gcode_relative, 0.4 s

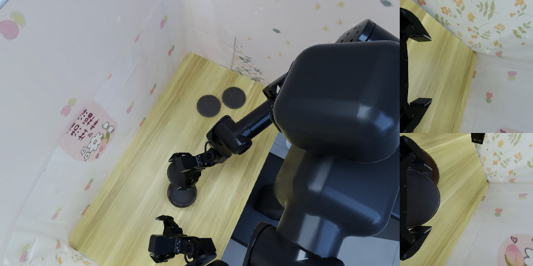R 337 166 90, 55 59 -60, 73 -68 -1, 103. L 285 380 142, 72 28 -63, 36 -93 0, 107. Camera 185 221 1087, 14 -25 -96, -88 -48 0

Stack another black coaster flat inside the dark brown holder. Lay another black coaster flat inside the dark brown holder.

T1 G91 G1 X-23.3 Y40.7 Z2.4 A0.8 B-1.1 C1.8 S92.9
T2 G91 G1 X-4.4 Y38.9 Z13.4 A-0.2 B0.4 C5.9 S107.4
